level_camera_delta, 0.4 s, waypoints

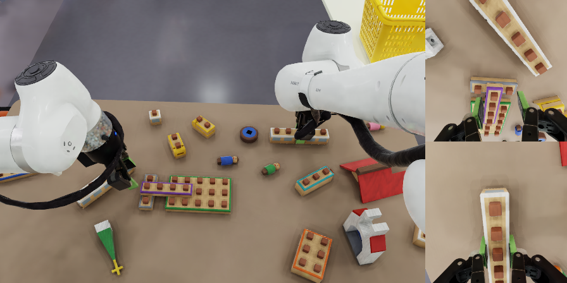R 244 753 626, 0 100 0, -4 0 -100, 32. L -194 700 455, 26 96 5, -23 1 97, 52. Camera 778, 0 78 62, 100 0 0

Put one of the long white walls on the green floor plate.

R485470490500500500468 L465495505500475502499
